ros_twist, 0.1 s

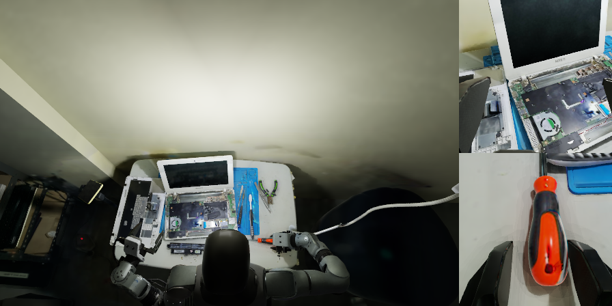R 150 -166 18, 2 66 -75, 100 -2 1, 38. L 153 291 208, 91 -31 -28, -31 -95 3, 82. Camera 13 -5 1187, 42 3 -91, 4 -100 -1

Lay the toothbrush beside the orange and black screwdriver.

right_twist: {linear: {x: 0.006, y: 0.003, z: 0.127}, angular: {x: -0.06, y: 0.02, z: -0.73}}
right_gripper: {position: 0.038}
left_twist: {linear: {x: 0.000, y: 0.000, z: 0.000}, angular: {x: 0.00, y: 0.00, z: 0.00}}
left_gripper: {position: 0.082}
